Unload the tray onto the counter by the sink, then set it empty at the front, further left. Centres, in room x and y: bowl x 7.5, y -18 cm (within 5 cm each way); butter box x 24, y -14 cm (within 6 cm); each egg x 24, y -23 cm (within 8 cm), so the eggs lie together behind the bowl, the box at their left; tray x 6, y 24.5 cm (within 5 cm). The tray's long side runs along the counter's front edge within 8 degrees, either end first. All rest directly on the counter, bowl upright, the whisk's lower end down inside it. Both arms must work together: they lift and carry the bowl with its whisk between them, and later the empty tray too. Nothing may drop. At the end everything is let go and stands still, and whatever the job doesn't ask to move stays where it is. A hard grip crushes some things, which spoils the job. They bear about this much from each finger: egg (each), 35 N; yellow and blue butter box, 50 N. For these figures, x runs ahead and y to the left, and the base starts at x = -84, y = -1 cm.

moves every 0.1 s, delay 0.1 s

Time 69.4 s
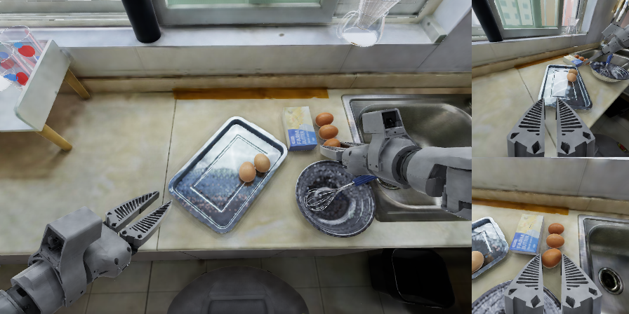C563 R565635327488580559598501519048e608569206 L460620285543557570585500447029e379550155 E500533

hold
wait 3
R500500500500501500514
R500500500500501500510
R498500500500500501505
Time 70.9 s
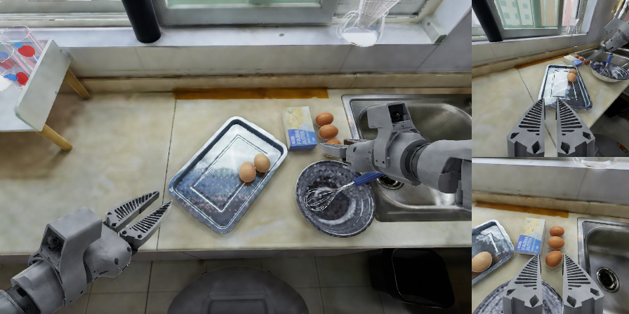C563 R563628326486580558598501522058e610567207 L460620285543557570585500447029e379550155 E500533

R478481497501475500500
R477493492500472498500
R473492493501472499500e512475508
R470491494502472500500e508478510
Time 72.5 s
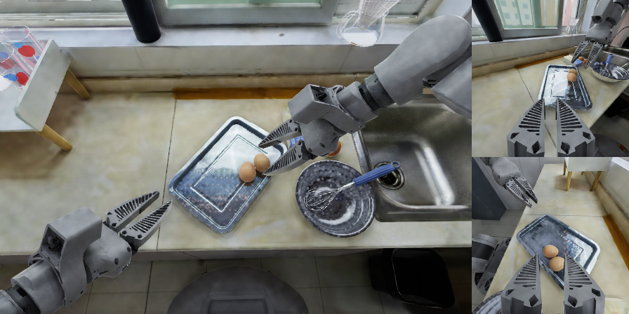C563 R515621310440580492489501599065e595552236 L460620285543557570585500447029e379550155 E500533

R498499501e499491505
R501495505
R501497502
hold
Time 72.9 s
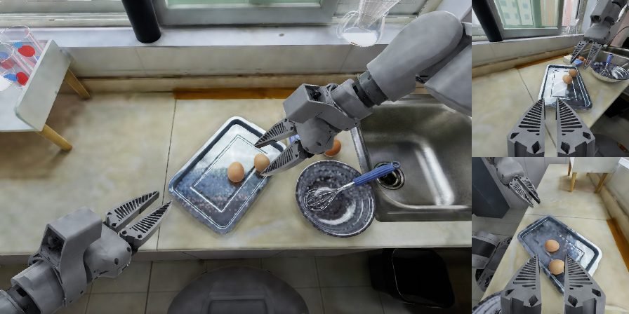C563 R514621310440580491485500599066e593550237 L460620285543557570585500447029e379550155 E500533

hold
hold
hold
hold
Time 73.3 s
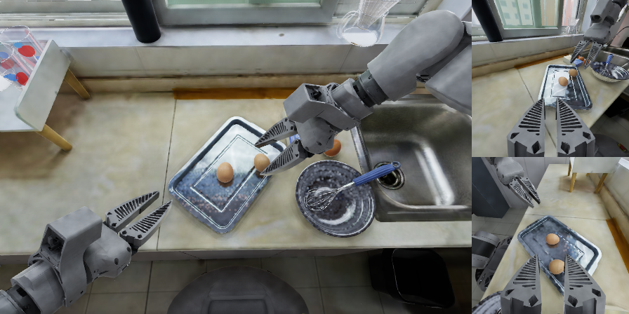C563 R514620310440580491485500599066e594550237 L460620285543557570585500447029e379550155 E500533

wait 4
R493501499500503502500
R487502498500507504500
R480504495499511506500
R476505493499514507500
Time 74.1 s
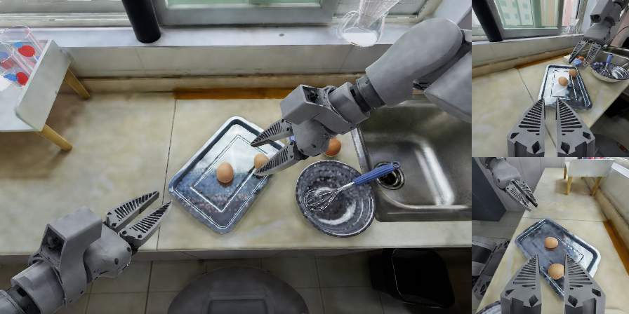C563 R511620310438578494489499599066e595551236 L460620285543557570585500447029e379550155 E500533

R475509492499514507500e515511480
R476513492499513507500e512513481
R479523495499507503500
R481530497
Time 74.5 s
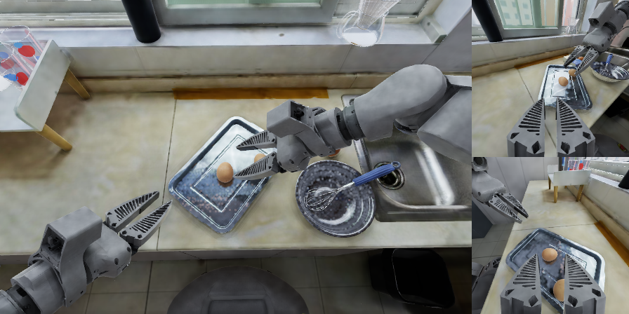C563 R499623308430571507510500600066e600556229 L460620285543557570585500447029e379550155 E500533

R483528500
R485524500
R488521501
R489519500
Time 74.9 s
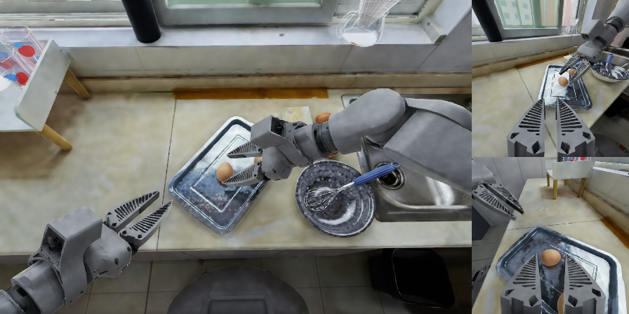C563 R493632308430571507511501599066e596560229 L460620285543557570585500447029e379550155 E500533

R494512500501500500495
R498506499501500500495
R500503500500500500494
R500502500500500500494
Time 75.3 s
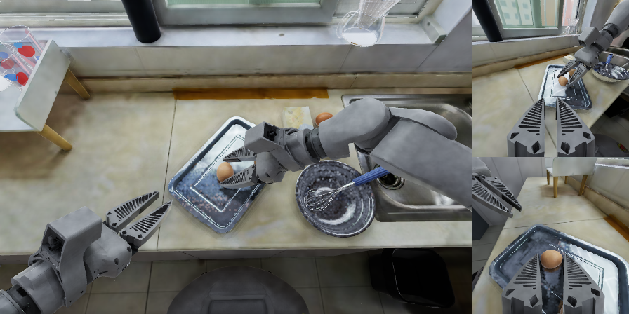C563 R491636308430571507511501599061e594562229 L460620285543557570585500447029e379550155 E500533

R500501500500500500495
R500501500500499500494
R500500500501499500494
R500500501501500500495
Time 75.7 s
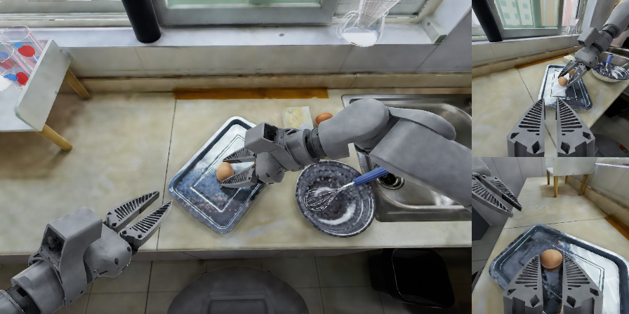C563 R491636308429571507511501599055e593562229 L460620285543557570585500447029e379550155 E500533

R500500501500500500495
R501493500500500500507
R502486500
R502473502
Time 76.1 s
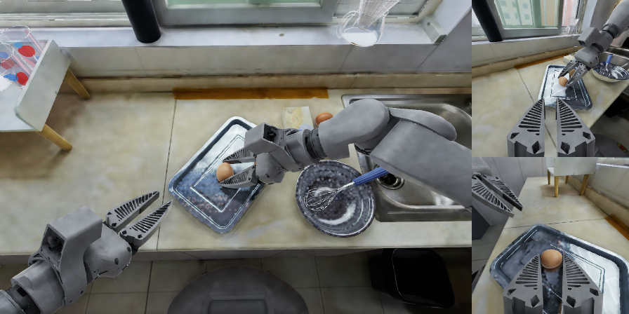C563 R491635307430571507511501599054e594562229 L460620285543557570585500447029e379550155 E500533

R501464502
R501468502
R501476501
R500487501
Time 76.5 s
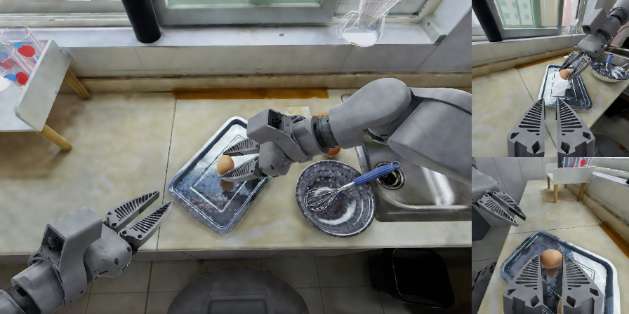C563 R492625308430571507511500599054e596558230 L460620285543557570585500447029e379550155 E500533

R499493501e498502500
R499496500
R500501498
hold
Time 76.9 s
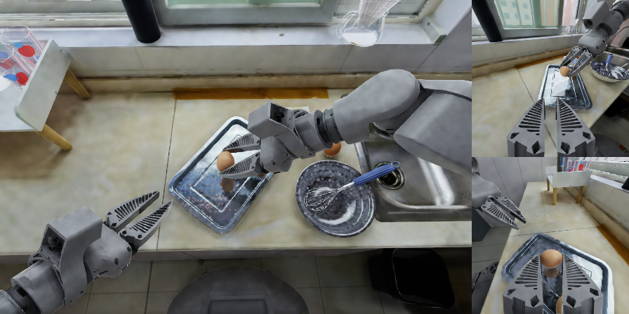C563 R492622308429570508511500599054e597558230 L460620285543557570585500447029e379550155 E500533

hold
hold
R508499503500503500500
R516498507500506500500
R532496513499511500500
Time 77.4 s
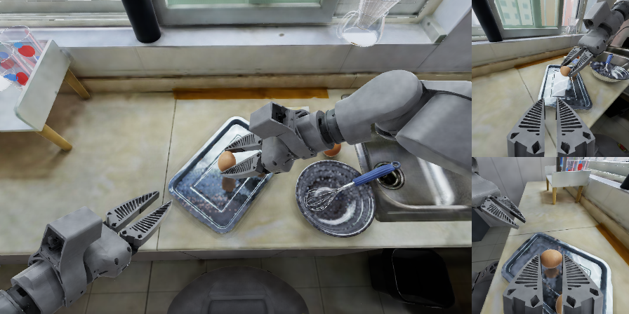C563 R494622309430571509513500599054e598558229 L460620285543557570585500447029e379550155 E500533

R544496517499514500500
R555498521499518499500
R559499522498520499500
R561502521498520499500
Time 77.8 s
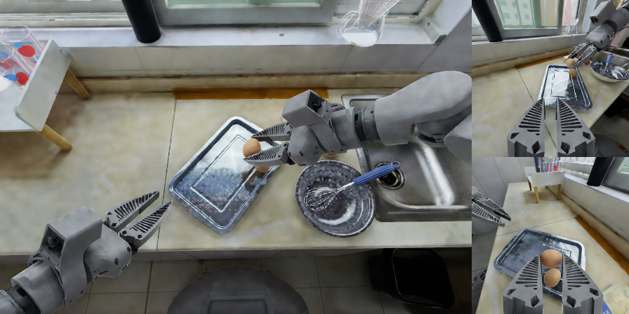C563 R511620318433571524533500594054e606556224 L460620285543557570585500447029e379550155 E500533

R561503521499520499500
R561504521499521500500e512503480
R561504521498521500500e509504483
R560510516497520500500
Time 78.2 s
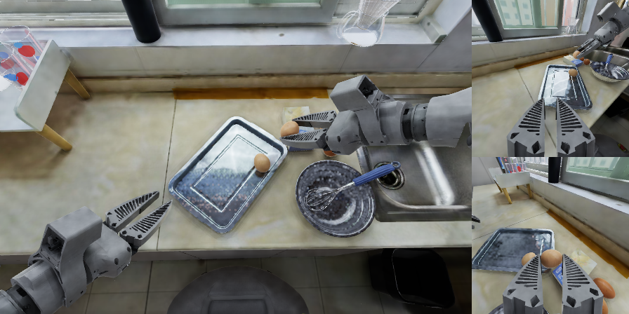C563 R535618329443571542559500581054e612555217 L460620285543557570585500447029e379550155 E500533

R560507519498520499500
R561504522499521499500
R560504522498521500500
R559507521498521500500
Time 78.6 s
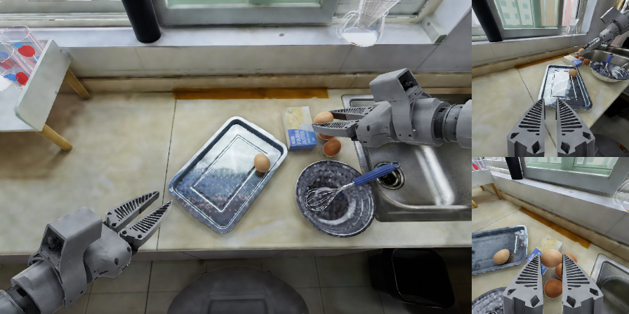C563 R558619339458572555579500561054e614555213 L460620285543557570585500447029e379550155 E500533

R558508521499522500500
R543519515499518500500e490516500
R530530509499513500500e487520500
R513540501498507500500
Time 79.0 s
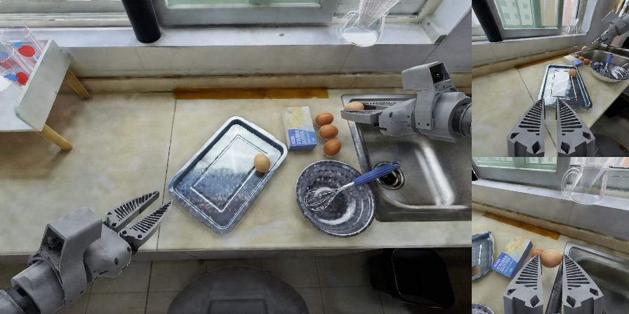C563 R579623348474572564593500537054e612558213 L460620285543557570585500447029e379550155 E500533

R506535501499504500500
R501525501
R500520499
R500511500
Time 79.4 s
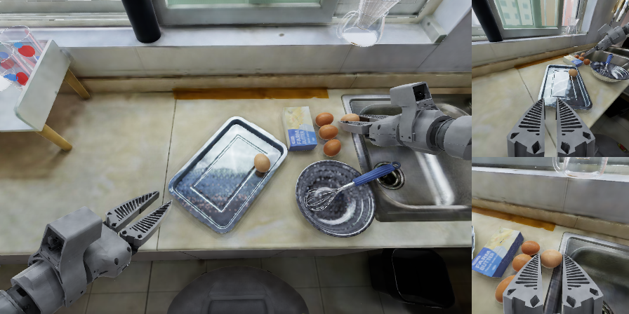C563 R582635348478573564595500532054e609563213 L460620285543557570585500447029e379550155 E500533

R499505499
R500503498
R501503499
R501503499
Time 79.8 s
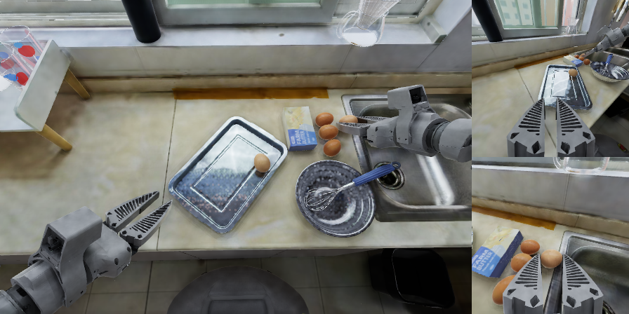C563 R581636348477573565595501532054e608564213 L460620285543557570585500447029e379550155 E500533

R501503499
R501502499
R501502499
R501502499
R501502499
R501502499
R501502499
R501502499
R501501499
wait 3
R501501499500500500514
R501501499500500500510
R500500500500500500505
R499498502
R499498502
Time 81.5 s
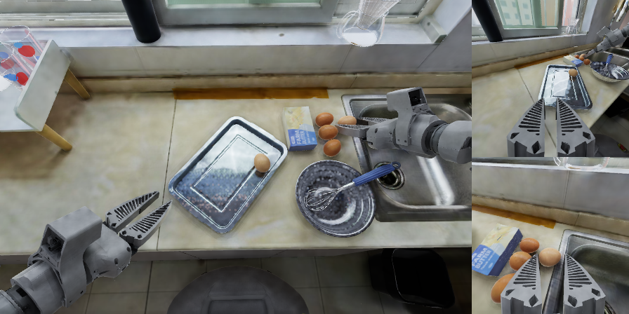C563 R582637348478573564595500532064e609564212 L460620285543557570585500447029e379550155 E500533

R499498501
R499488501
R499479501
R493462498
R486453494
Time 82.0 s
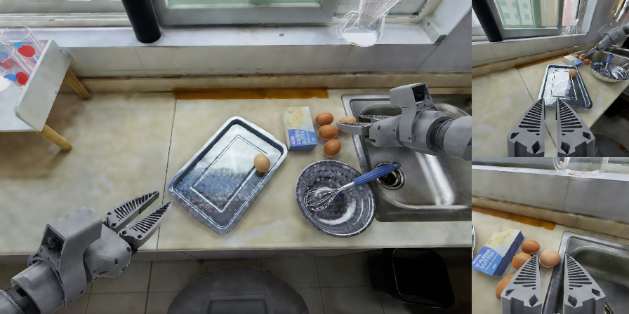C563 R581632348478574564595500532064e610563212 L460620285543557570585500447029e379550155 E500533

R468465481501496501500
R452481470501492501500
R444498462500492501500
R443503461500493501500e498515483
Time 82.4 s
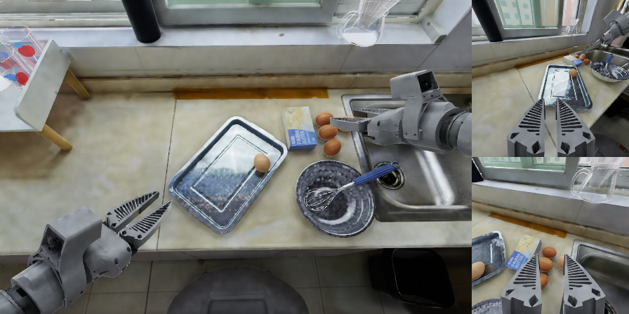C563 R567620340473572564593500538064e613561209 L460620285543557570585500447029e379550155 E500533

R442505460500493501500e495518484
R439508458499492501500
R439505459499492501500
R440501462500493501500
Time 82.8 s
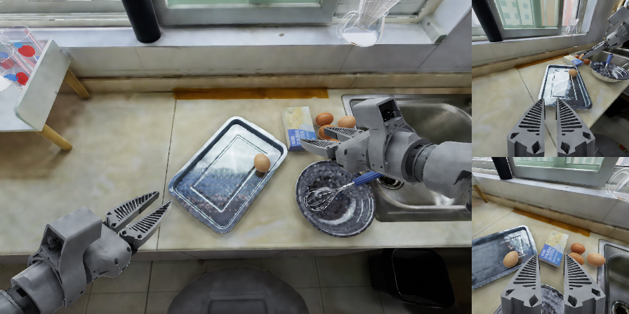C563 R546621325468572562588500547064e612566204 L460620285543557570585500447029e379550155 E500533

R444501464501494502495
R447502466500494502495
R460503473499495501500
R471500482500496501500
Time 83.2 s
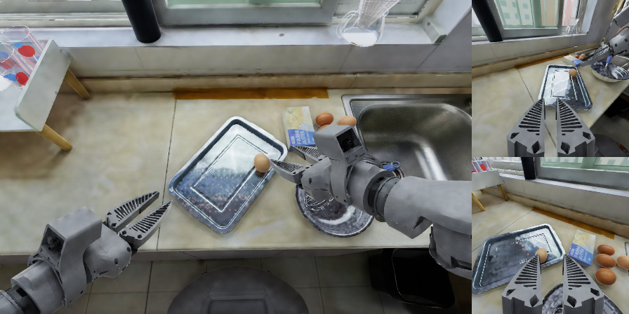C563 R526621312462571560585500553059e609571201 L460620285543557570585500447029e379550155 E500533

R485500490
R494501495
hold
hold
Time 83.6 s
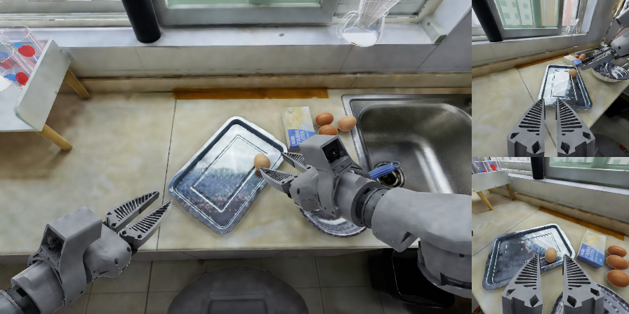C563 R521621308460571559583500556059e607573201 L460620285543557570585500447029e379550155 E500533

hold
R497506503
R495513507
R494518511
R493519514
R492518514
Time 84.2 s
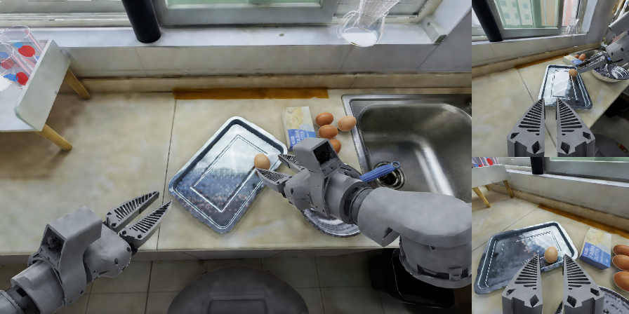C563 R520628310460571558583500556059e605575201 L460620285543557570585500447029e379550155 E500533

R492515513
R494512511
R495511510
R497505507500500500495
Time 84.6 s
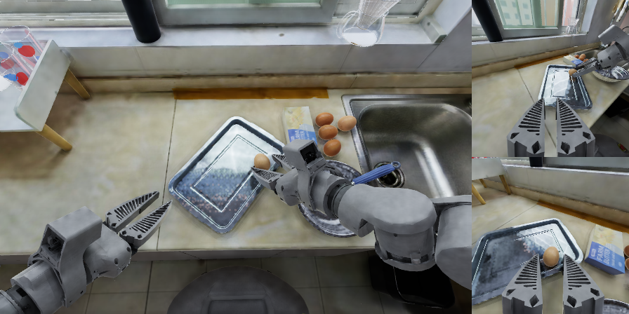C563 R517634314460571558583500556059e602577202 L460620285543557570585500447029e379550155 E500533

R498499504500500500495
R499498502500500500494
R500500500500500500494
R500500500500500500494
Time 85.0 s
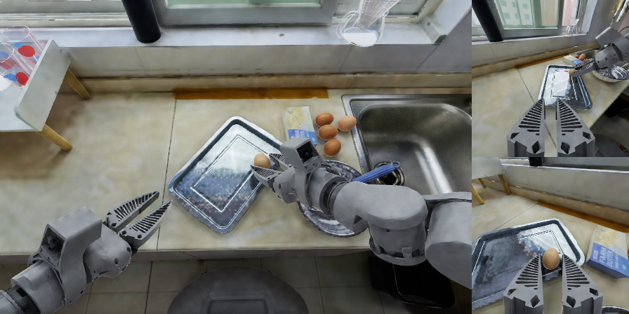C563 R516636315460571559583501556051e600578203 L460620285543557570585500447029e379550155 E500533

R500500500500500500494
R500500500500500500494
R500500500500500500494
R500500500500500500494
